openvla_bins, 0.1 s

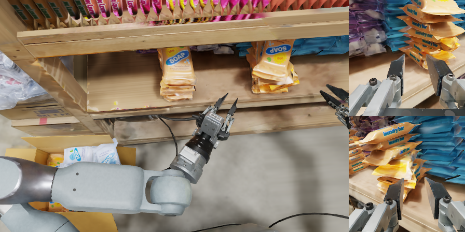R 410 -68 725, -66 -67 34, 75 -60 29, 28. L 152 -46 722, 54 -75 38, 84 48 -25, 27. Camera 772, 0 -31 -95

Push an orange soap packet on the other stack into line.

129 128 128 128 128 128 71 130 128 128 128 128 128 71
